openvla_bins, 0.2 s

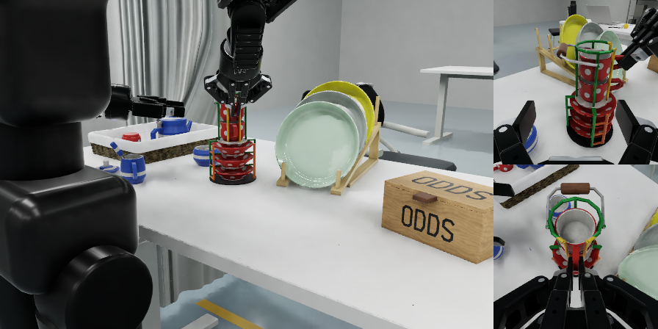R -23 -111 972, -9 57 81, 99 -4 14, 9. L -135 -119 1039, 98 9 18, 15 26 -95, 85. Camera 304, 0 -97 -26

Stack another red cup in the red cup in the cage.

128 132 131 128 128 128 0 128 128 128 128 128 128 247
